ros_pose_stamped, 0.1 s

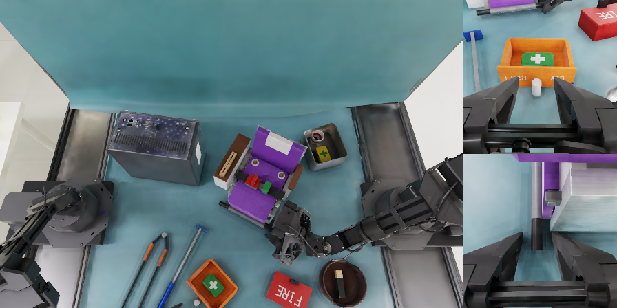R -48 -103 16, 29 57 -77, 89 -46 -1, 32. L -260 132 68, 68 -68 -29, -70 -71 0, 39. Camera -189 14 860, 42 1 -91, 1 -100 0
right_pose: {position: {x: -0.0476, y: -0.1026, z: 0.0160}, orientation: {x: -0.804, y: -0.489, z: -0.286, w: 0.179}}
right_gripper: {position: 0.0318}
left_pose: {position: {x: -0.2604, y: 0.1322, z: 0.0679}, orientation: {x: 0.742, y: -0.306, z: 0.552, w: 0.228}}
left_gripper: {position: 0.0388}

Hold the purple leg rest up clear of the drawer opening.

right_pose: {position: {x: -0.0478, y: -0.1021, z: 0.0161}, orientation: {x: -0.804, y: -0.489, z: -0.286, w: 0.179}}
right_gripper: {position: 0.0052}
left_pose: {position: {x: -0.2602, y: 0.1323, z: 0.0678}, orientation: {x: 0.741, y: -0.306, z: 0.553, w: 0.227}}
left_gripper: {position: 0.0386}
